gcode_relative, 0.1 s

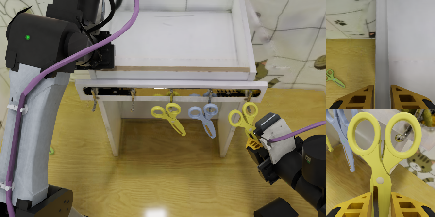R 140 -172 273, 83 35 -43, 48 -84 26, 16. L 296 147 388, 62 -6 -78, -9 -100 1, 13. Camera -164 45 895, 53 -4 -85, -7 -100 0

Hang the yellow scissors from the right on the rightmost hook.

T1 G91 G1 X0.1 Y-0.2 Z-0.4 A0.0 B0.0 C0.0 S0.0
T2 G91 G1 X0.0 Y0.0 Z0.0 A0.0 B0.0 C0.0 S0.0
